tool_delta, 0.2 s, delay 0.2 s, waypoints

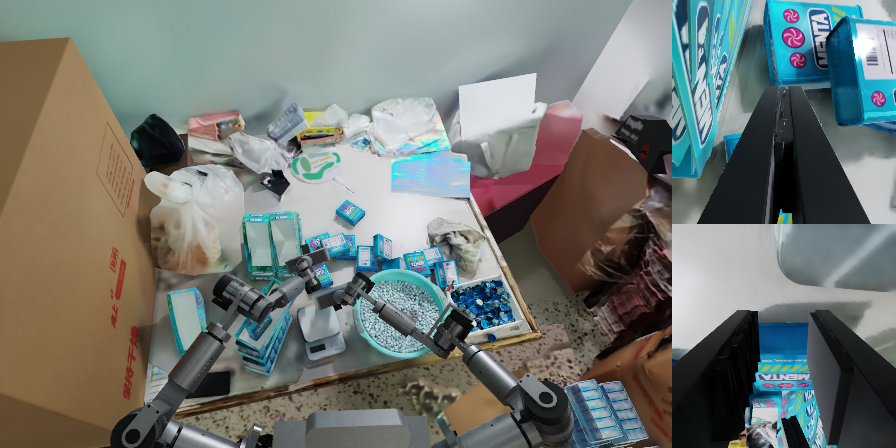R -8 1338 622, -19 86 47, -92 0 -38, 25. L -73 1315 756, 5 82 57, 94 -23 25, 0. Camera 1398, 1 82 57, 100 -1 0

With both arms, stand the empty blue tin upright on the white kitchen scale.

R500500500500501502499 L500499500500500500500
